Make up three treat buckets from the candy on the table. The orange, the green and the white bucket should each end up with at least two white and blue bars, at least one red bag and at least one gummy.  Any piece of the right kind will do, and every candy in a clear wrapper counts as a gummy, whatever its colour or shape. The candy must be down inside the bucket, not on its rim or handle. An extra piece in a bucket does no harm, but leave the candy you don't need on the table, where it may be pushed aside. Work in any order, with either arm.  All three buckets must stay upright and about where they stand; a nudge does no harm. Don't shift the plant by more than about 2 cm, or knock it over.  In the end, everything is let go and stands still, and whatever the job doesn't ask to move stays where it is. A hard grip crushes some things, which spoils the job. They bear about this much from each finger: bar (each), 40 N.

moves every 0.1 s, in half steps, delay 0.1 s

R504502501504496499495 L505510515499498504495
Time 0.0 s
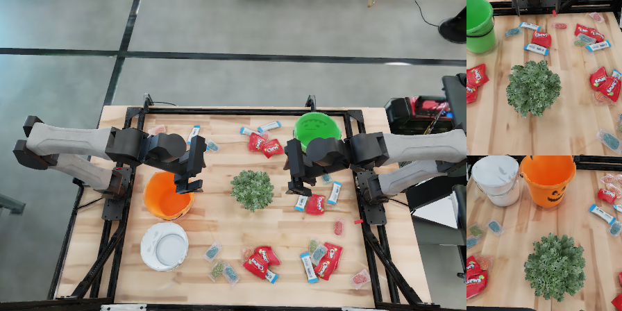C565 R535702328427569499497499600073 L474698329573568495493500400075

R508502503509494497495 L513520531499496506495
R518508503513490494493 L524534551498492510493
R528514505520486491493 L534546563500492512493
R528516505520484491495 L531546556500494512493
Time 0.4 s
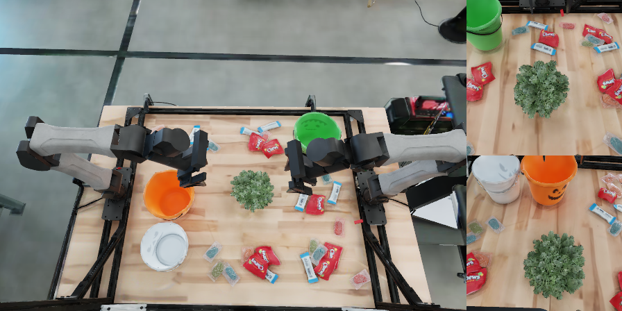C565 R537702328429570498493496600059 L477701336572570499499499400059

R533524508522482488493 L533544557498496510493
R539534511524482482493 L538540560499496508493
R545542510526480478493 L543542566499494508494
R535538508522486481500 L529536546499498508495
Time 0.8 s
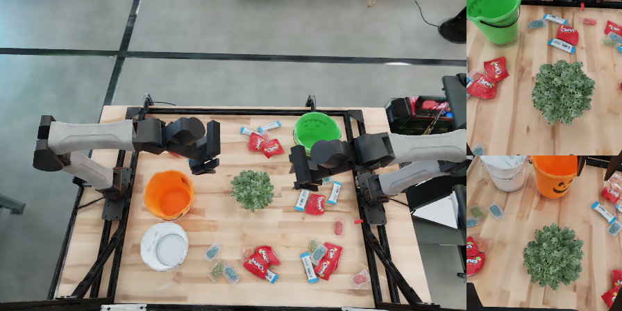C565 R542703328432573499485488598050 L483707347569572502505499400049

R539542509522484481500 L529534546499498508500
R545548512522484478500 L535532553497496506500
R554554514525482474500 L545538567497492506500
R543546512520484477500 L532538550499496508500
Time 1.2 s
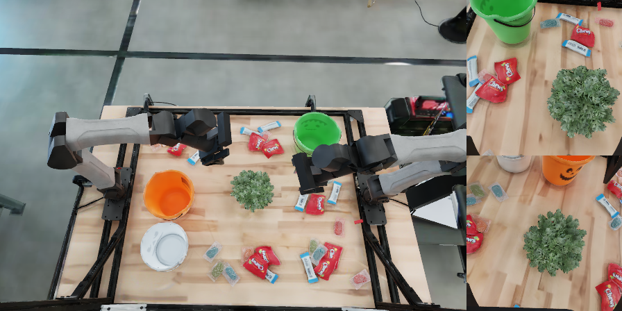C565 R547706329438578500476481595050 L489710356568573505509498400047

R543546512520484477500 L530540548499496508500
R545546512520482477500 L537536555499496506500
R553552511523478474500 L545540569499492504500
R545544510518482479500 L531538554499494506500
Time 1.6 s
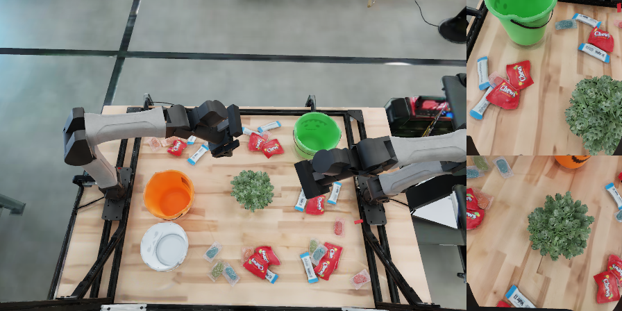C565 R551709330444583501468477592050 L494714363567574507513498401047

R543542510518482479500 L528542552499494506500
R547544512518480477500 L535540557499494506500
R554550514521478473500 L542544570499492506500
R545544512518482477500 L529542556499492506500
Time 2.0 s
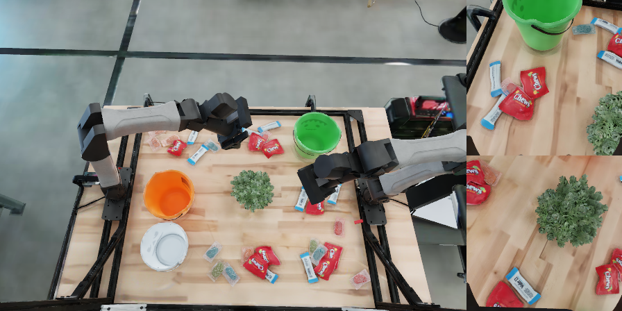C565 R558713331452587502457474586050 L501718374565575511519499402047

R543542512518480477500 L529546556499492506500
R547542512519480475500 L532546558499492506500
R554548514519476471500 L542550572499490506500
R545540512516482476500 L526550557499492508500
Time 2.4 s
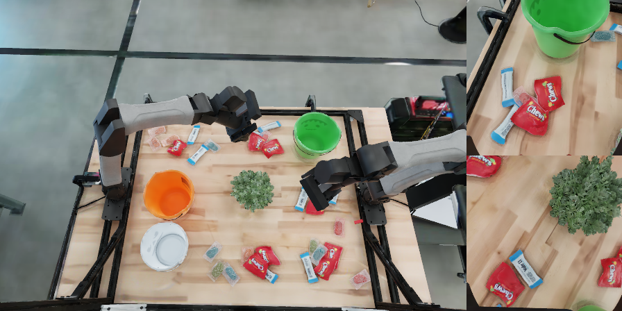C565 R563717332460592504447473580050 L508722383565575514523499403047

R545540512516480478500 L524552557499492508500
R549542513516478476500 L530552560499490506500
R556546514517476473500 L536556571499488506500
R545540512514480476500 L521558556499490508500
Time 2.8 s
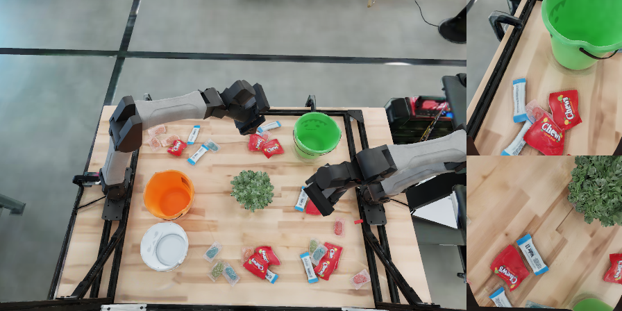C565 R569721332467594506437474574050 L515726392565574517527499404047

R549544513515476474500 L517568554498488512500
R558550514518472469500 L519576554496488511500
R558548514518474469500 L518570548496490511500
R560550517516470466500 L504580537494490513500
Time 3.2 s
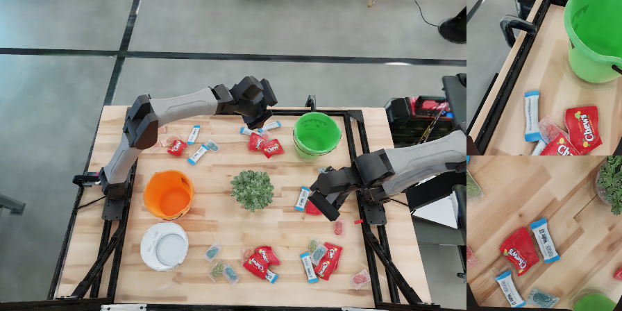C565 R575725333478597508427478565050 L520732400564574520530500405047

R562554519516466464500 L499582526494492513500
R570562520517460460500 L497566516496492511500
R568560518515460460500 L494552511496494510500
R550544515511468470500 L492536509497494508500
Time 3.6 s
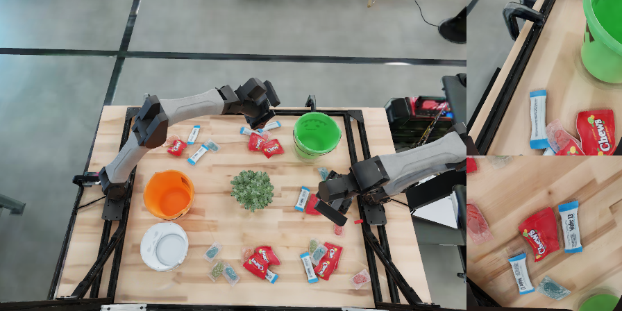C565 R582731335489599510416486553050 L521738402561577520532500405047

R544538516511474471500 L493530507497496506500
R542538515509478473500 L493532507497496508500
R544540516509480471500 L491536506497496508500
R540536513508482475500 L489534506497496508500
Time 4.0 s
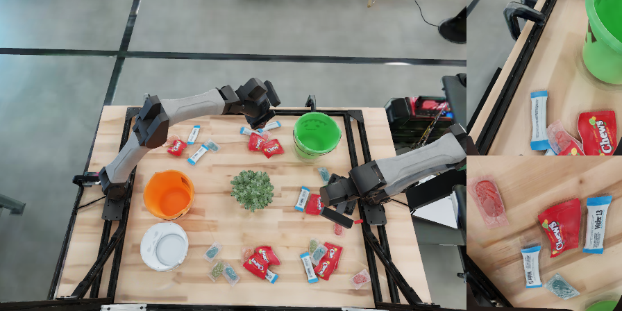C565 R587736336498599513409493542050 L522739403561577521533500405047

R531534509508486479500 L489526504497496506500
R525534508507490483500 L491514503
R521536510504492487500 L494508499
R521536510504492487500 L494508497
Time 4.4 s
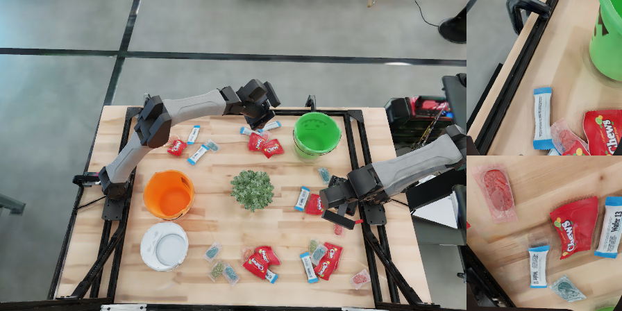C565 R588738336501599514408496538050 L521741404559578521534500406047

R521534510504492487500 L495508495
R521532510504494487500 L495508495
R523526510504494487500 L497506495
R523522510504496487500 L497506495
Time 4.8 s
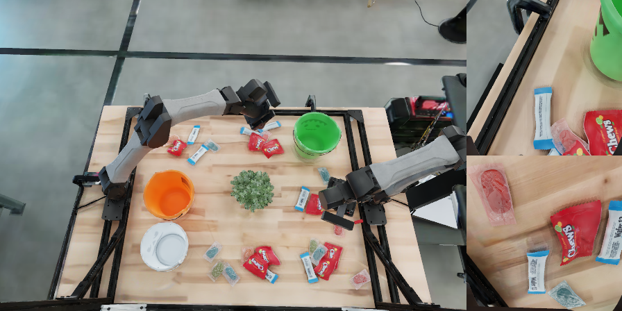C565 R588741336501599513407496536050 L521741404559578521534500406047

R523520508504496487500 L497506495
R523520508504496487500 L496506497
R523520508504496487500
R523520510504498487500
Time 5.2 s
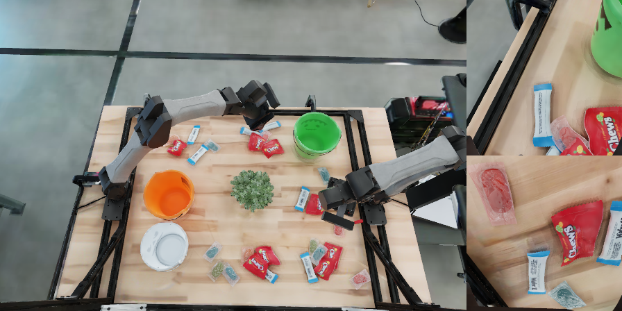C565 R589742337502599514407497536050 L520742403558579521534499406047

R517514507504498490500 L502496500
R508506503 L502496500
R504502503 L502496498
L502496500
